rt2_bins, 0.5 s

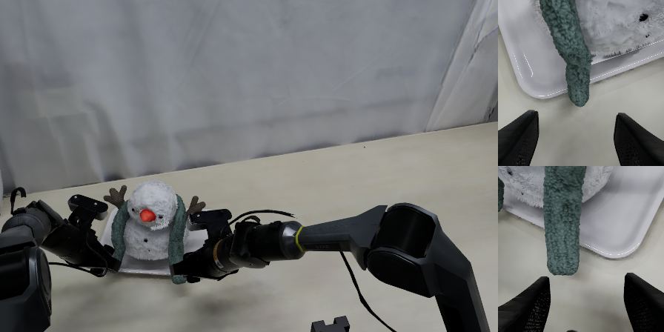R 352 79 95, 48 35 -81, 24 -94 -26, 54. L 410 274 99, 34 -26 -90, -61 -79 0, 55. Camera -255 104 896, 73 -15 -66, -20 -98 0

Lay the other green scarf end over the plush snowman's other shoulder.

0 117 88 149 128 127 124 114 114 144 144 128 128 128 113
